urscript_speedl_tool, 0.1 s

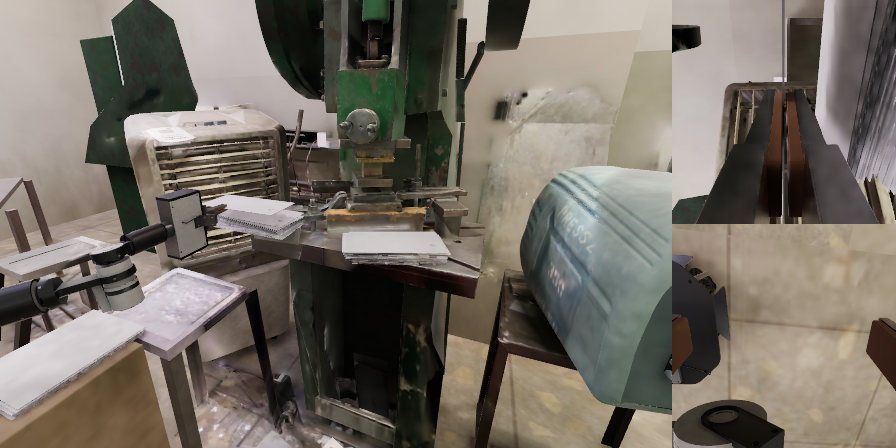R 543 203 -1, 1 100 -1, 94 -1 -33, 74. L -300 253 798, 40 0 92, 0 100 0, 2. Base. Head 19 20. Camera 358, 0 35 94, 100 0 0

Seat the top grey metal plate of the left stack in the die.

speedl(in_tool([0.000, 0.000, 0.000, 0.00, 0.00, 0.00]), a=5) # right
rq_move(0) # right
speedl(in_tool([0.030, -0.020, 0.020, -0.02, -0.20, 0.01]), a=5) # left
rq_move(255) # left
set_base([0.000, 0.000, 0.02])
set_head([0.00, 0.00])
